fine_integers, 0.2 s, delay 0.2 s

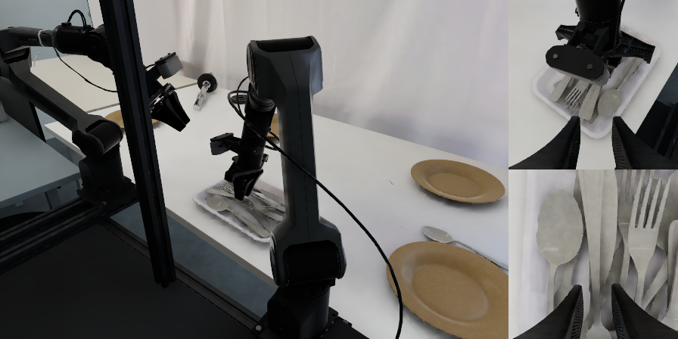R 181 5 51, -17 10 -98, 97 20 -15, 22. L 114 128 219, 39 -56 -74, -82 -57 0, 25. Camera -320 -487 510, 65 58 -49, 67 -74 0
18087,495,5130,-18663,-22769,504,2211,11426,12755,21860,23442,-12358,9180,2478

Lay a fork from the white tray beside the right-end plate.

17829,504,4134,-18659,-22779,613,2124,11424,12764,21850,23449,-12358,9174,2470
